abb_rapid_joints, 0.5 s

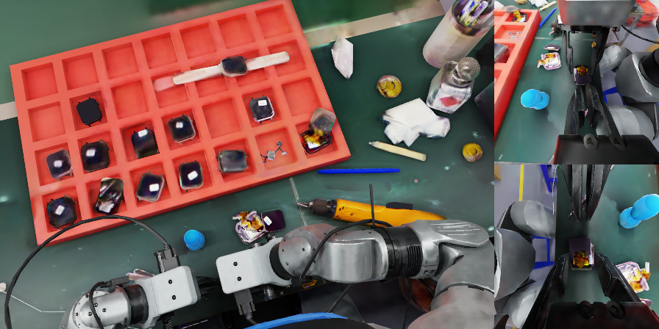R joints -33 -35 62 -38 18 66 25, 138 9 17, -1 54 -84, 100 0 -1, 36. L joints 5 61 -26 -27 -16 7 -50, 138 63 42, 2 -82 -57, -100 -3 2, 4. Camera 102 14 716, 29 -8 -96, -26 -97 0
T_ROB_R: MoveAbsJ [-32.6,-35.1,61.7,-38.0,18.0,66.2,24.7], vmax, fine, tool0;
T_ROB_R: g_MoveTo 35.7;
T_ROB_L: MoveAbsJ [5.0,61.5,-25.6,-26.9,-16.4,6.7,-49.9], vmax, fine, tool0;
T_ROB_L: g_MoveTo 3.9;

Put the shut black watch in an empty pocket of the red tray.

T_ROB_R: MoveAbsJ [-33.8,-37.8,56.0,-45.5,21.7,72.7,26.8], vmax, fine, tool0;
T_ROB_R: g_MoveTo 25.0;
T_ROB_L: g_MoveTo 3.4;
